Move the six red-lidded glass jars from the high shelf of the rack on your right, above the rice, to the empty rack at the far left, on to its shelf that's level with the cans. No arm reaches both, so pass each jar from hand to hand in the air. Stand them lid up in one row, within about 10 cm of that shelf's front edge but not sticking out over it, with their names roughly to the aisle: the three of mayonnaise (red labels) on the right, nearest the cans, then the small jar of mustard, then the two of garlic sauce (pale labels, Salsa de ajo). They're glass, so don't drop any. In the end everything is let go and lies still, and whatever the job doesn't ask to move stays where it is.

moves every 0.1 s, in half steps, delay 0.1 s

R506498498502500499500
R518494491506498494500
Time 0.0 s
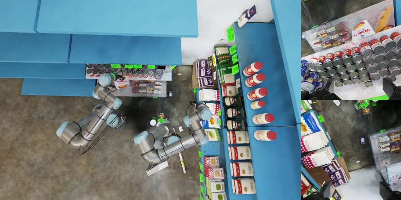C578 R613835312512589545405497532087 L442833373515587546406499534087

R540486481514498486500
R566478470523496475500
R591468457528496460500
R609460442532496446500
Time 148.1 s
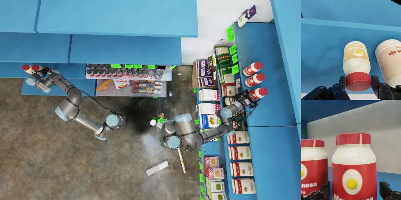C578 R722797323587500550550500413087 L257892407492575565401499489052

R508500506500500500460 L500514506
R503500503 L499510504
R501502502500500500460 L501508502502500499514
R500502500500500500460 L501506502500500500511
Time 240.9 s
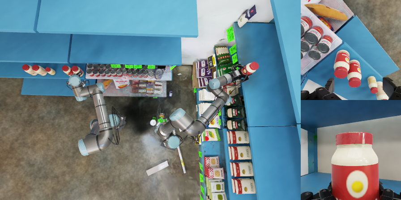C578 R701781366593500538538499407070 L350844369463586535433502425087

L679496507489492493500
L678494494490492497500
L672488483492492501500
L662484472494492506500
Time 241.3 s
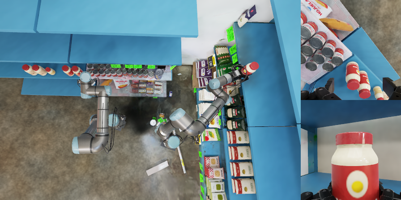C578 R701781366593500538538499407070 L372844370464588530436500423087

L649480464497494510500
L634476459501496515500
L616472457506498517500
L600470458510500518500
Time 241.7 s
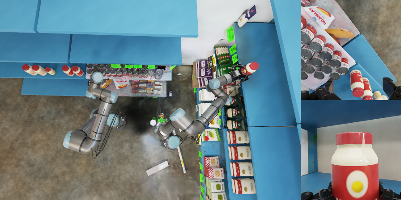C578 R701781366593500538538499407070 L388842366460588527438496422087

L584466462515500518500
L570466469517502517500
L556466474520504514500
L546468481519506512500
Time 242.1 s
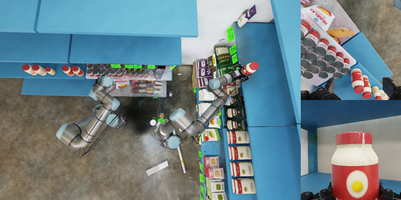C578 R701781366593500538538499407070 L400838361453582532438496421087

L536472487519506510500
L526476491515506507500
L520482495513504506500
L512488498508502504500
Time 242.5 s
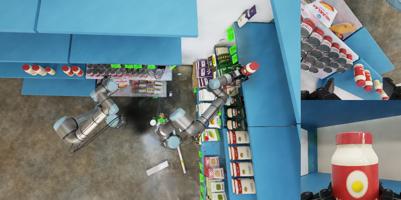C578 R701781366593500538538499407070 L404835359451578539437499423087

L506492500
L504494499
L502496499
hold
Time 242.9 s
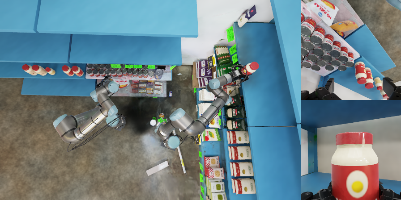C578 R701781366593500538538499407070 L405835359450577541436499423087

hold
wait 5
R491502505
R464512517500492500490
R419524535500482500490
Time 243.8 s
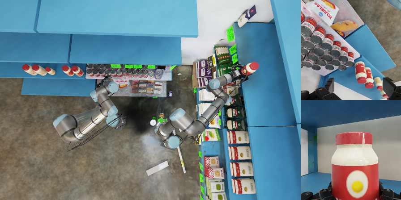C578 R700781366592500538538499408070 L405834359450576541436500423087

R363542555500468500490
R302560570500456500490
R245578576500444500490
R287566557500454500490
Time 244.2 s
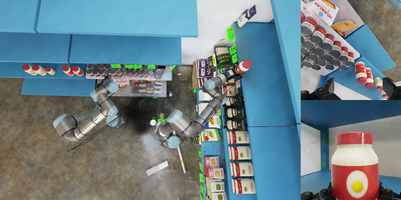C578 R683787373586500550550499414070 L405834359450576541436500423087

R248578549500446500490
R211590535500440500490
R262574523500452500490
R220588506500442500490
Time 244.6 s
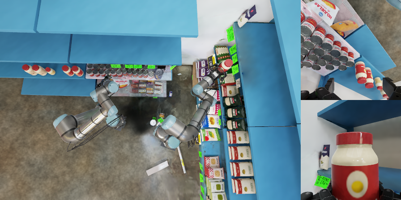C578 R652796379573500569569500427070 L405834359450576541436500423087

R291566498500458500490
R247582480500448500490
R306562480500460500490
R258580459500450500490
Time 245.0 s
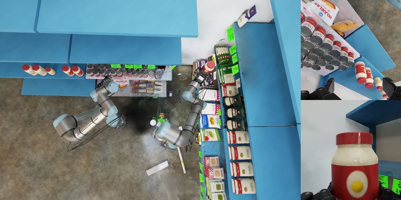C578 R627804379560500580580500440070 L405834359450576541436500423087

R222596433500442500490
R270580439500452500490
R247590416500446500490
R319566433500462500490
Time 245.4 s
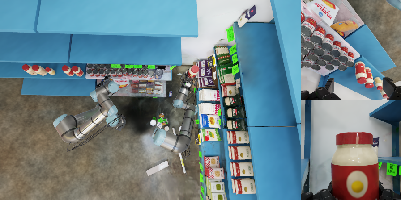C578 R598813373541500591591500459070 L405834359450576541436500423087

R302574414500456500490
R296578398500456500490
R294582386500454500490
R314576388498458501490
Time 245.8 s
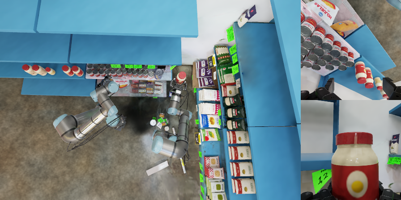C578 R570823362522500598598499478070 L405834359450576541436500423087

R357560409498466501490
R408540437498478501490
R446524462500486500490
R472514480500492500490
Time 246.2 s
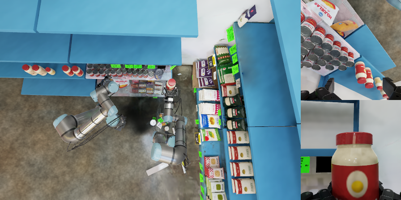C578 R555829352510500600600500490070 L405834359450576541436500423087

R486508490
R492504496
R497504497
hold
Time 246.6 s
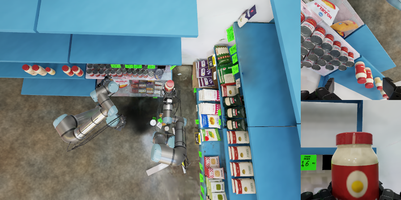C578 R552830350507500600600499493070 L405834359450576541436500423087

hold
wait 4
R487498511500498500490
R448496533500486500490
R387496566500470500490
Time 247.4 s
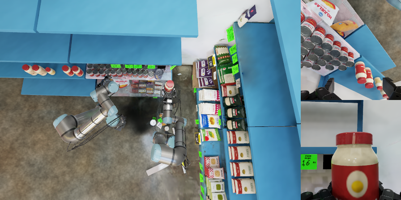C578 R552831350506500600600500494070 L405834359450576541436500423087

R310500597500450500490
R223512618500432500490
R260514596500442500490
R194534590500430500490
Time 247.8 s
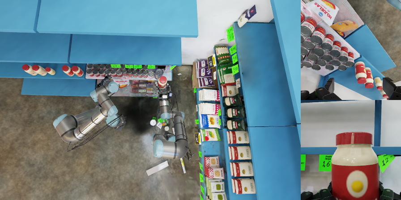C578 R528831363485500599599500515070 L405834359450576541436500423087

R267530560500448500490
R193554545500436500490
R261546528500450500490
R185572504500438500490
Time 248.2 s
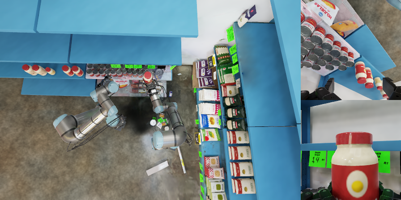C578 R496836370461500592592500539070 L405834359450576541436500423087

R254560494500452500490
R188588465500440500490
R260570464500454500490
R213594432500444500490
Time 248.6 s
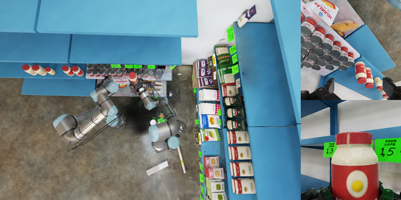C578 R463844369442501581581500558070 L405834359450576541436500423087

R282574442500458500490
R255590413500454500490
R318570431500466500490
R316576417500464500490
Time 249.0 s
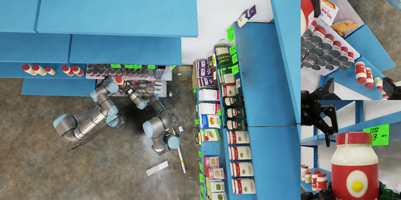C578 R438852363429501570570500571070 L405834359450576541436500423087

R348564425500470500490
R388548442500478500490
R429532462501486502490
R460518478501492502490
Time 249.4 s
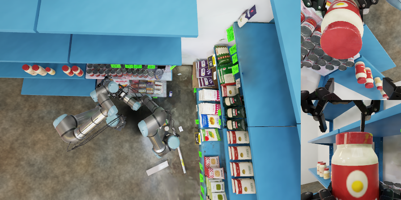C578 R418861353420501560560500580070 L405834359450576541436500423087

R479510488
R490504495
R495502498
hold
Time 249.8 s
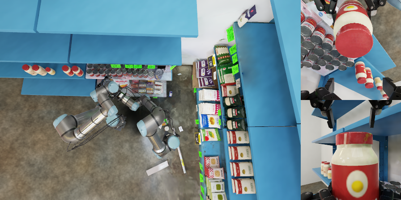C578 R416862352419500559559500581070 L405834359450576541436500423087

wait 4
R491496505
R483492512
R474488518
R469486521
